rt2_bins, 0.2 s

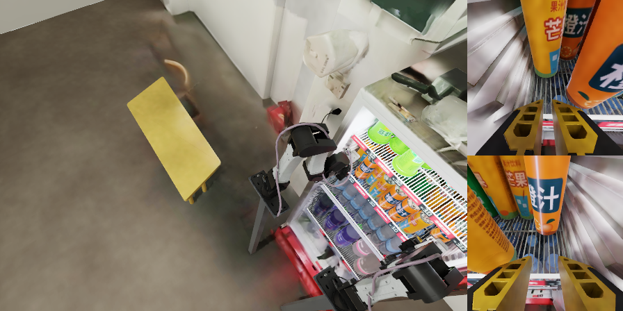R 371 -241 39, 92 0 -40, 0 -100 1, 34. L 369 167 36, 91 2 -42, 1 -100 -2, 9. Camera -349 -88 1028, 25 46 -85, 87 -49 0

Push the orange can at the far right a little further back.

0 107 132 134 128 141 128 162 107 126 133 128 140 130 232
